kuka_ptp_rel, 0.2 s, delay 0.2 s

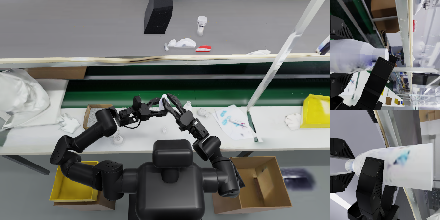R joints 1 -23 12 -150 146 -23 -2, 405 0 460, 63 65 43, -72 70 0, 27. L joints -45 64 -35 -136 82 33 -1, 421 -3 371, 46 -86 -22, -88 -47 0, 60. Camera -160 42 1263, 52 -3 -85, -3 -100 2

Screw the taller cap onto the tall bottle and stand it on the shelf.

R: PTP_REL {A1 -0.39, A2 -0.11, A3 -0.39, A4 0.07, A5 -0.74, A6 -0.58, A7 -0.17}
R: GRIP(42.0)
L: PTP_REL {A1 -0.01, A2 -0.13, A3 -0.01, A4 0.17, A5 -0.14, A6 0.05, A7 -0.06}
L: GRIP(18.2)
